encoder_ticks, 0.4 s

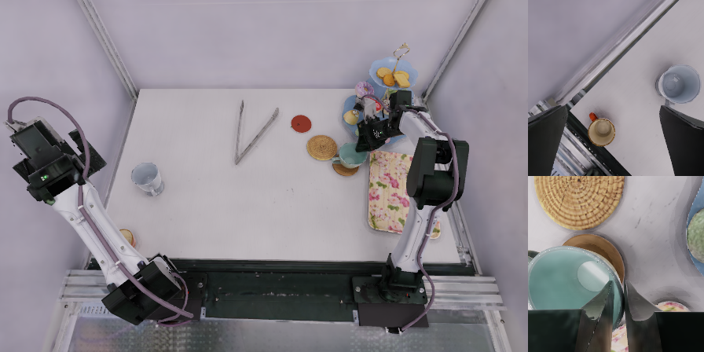R joints -5 119 90 -41 -33 -37, 450 -268 61, 34 52 -78, 66 -72 -20, 6. L joints 42 61 78 -56 -4 -3, 198 497 302, 53 57 -63, 73 -69 -1, 86. Camera -178 14 941, 50 3 -86, 3 -100 -2
1991,3404,3075,1585,1672,1623,6,2521,2745,2938,1409,2007,2019,86

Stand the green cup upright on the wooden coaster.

1998,3396,3072,1587,1639,1622,0,2521,2745,2938,1409,2007,2019,86
